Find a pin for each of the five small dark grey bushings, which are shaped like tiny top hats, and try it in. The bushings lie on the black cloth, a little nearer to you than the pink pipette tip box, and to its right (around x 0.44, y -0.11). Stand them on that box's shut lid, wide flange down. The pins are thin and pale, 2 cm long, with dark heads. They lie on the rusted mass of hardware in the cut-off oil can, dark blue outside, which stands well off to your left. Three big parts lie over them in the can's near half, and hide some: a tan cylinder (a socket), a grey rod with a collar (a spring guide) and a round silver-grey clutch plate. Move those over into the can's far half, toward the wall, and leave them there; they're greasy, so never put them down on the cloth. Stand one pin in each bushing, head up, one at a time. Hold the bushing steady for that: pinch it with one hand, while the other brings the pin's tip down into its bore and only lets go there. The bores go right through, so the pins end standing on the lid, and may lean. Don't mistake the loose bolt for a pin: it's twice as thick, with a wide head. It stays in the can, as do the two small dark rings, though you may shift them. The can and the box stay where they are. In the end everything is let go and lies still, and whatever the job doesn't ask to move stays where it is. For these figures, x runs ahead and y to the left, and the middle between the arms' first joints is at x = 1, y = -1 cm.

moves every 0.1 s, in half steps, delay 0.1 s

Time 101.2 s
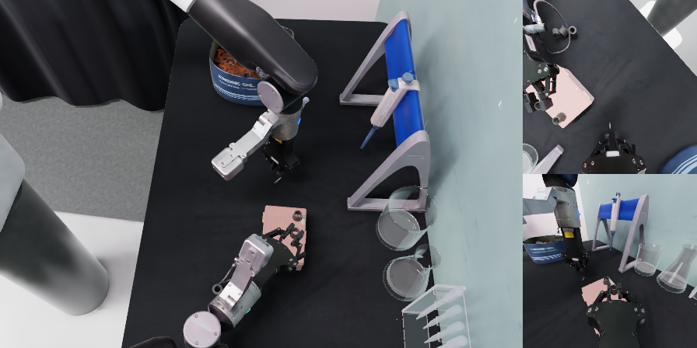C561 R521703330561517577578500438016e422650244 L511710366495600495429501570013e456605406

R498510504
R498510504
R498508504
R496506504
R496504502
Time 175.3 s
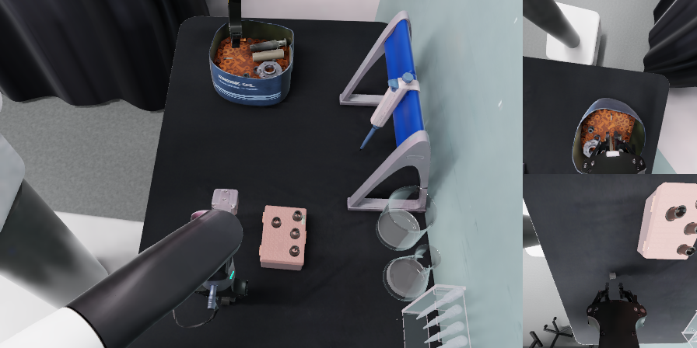C561 R487709300501600500600499494024e439609246 L487691438497600500490500599010e418600456

L498502498
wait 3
R500520500500502502500 L486524497500502500500
R498542500 L474548498
R494548502 L476552500
R494542504 L488540501
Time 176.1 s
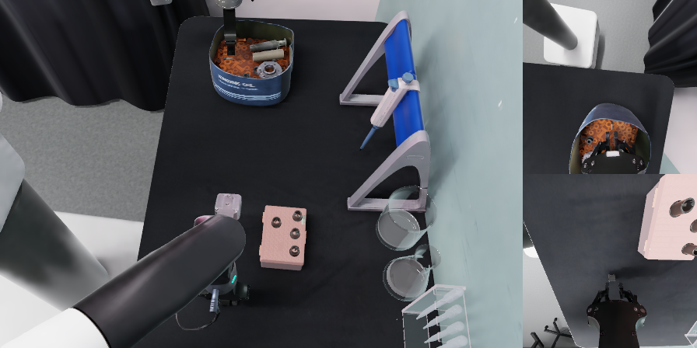C561 R487713299500600499600499493024e439611247 L484697438497600499492500600010e417602456

R498530504 L498528500
R498522504 L500520502
R498514504 L500514502
R498512504 L500510502
R498508504 L500506500
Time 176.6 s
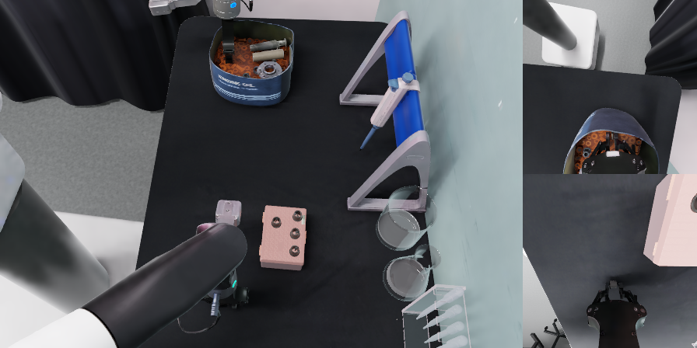C561 R487719299500600499600500493024e440615248 L483703438496600499492500600010e418604456

R498506504 L500506502
R500504504 L500504502e506490496
R500502504 L500504502e506490496
L498504502
R498502504 L498504502
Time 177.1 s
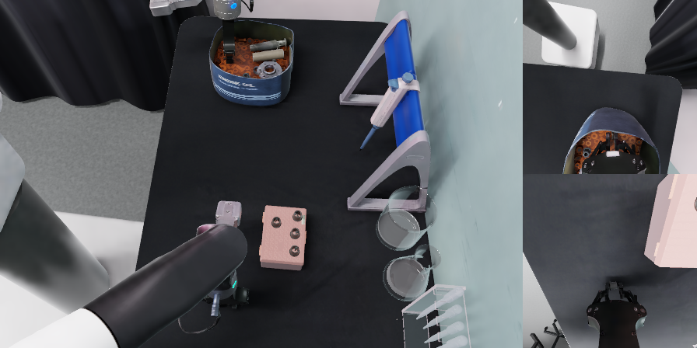C561 R487720299500600499600500493024e440616249 L483703438496600499492500600009e418603456

L498504502
L498504502
L498504502
L498504502
L498504502
R500500500500502500476 L498506500500500500491
R500500500500502500476 L498506498500500500491
R500500500500502500484 L498504500
R500500500500500500484
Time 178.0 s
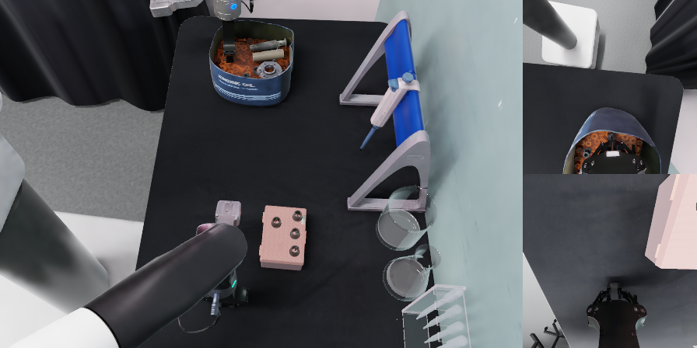C561 R487720299500600500600500493017e440616249 L483704438497600499492501600002e419603455

R500488500500500500484 L502500500
R500478500 L508496501
R500464498 L514496501
R502460498 L516498503
R504466498 L512500501
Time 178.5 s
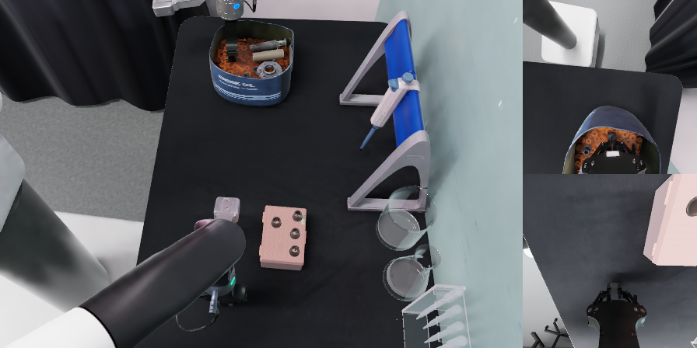C561 R486716299500600499600500493017e440614248 L485703438496600499492500600002e420602455

R502482498 L514500501
R500492498 L518498501
L516500501e517490489
L512500503e515490491
L508498505502500500514
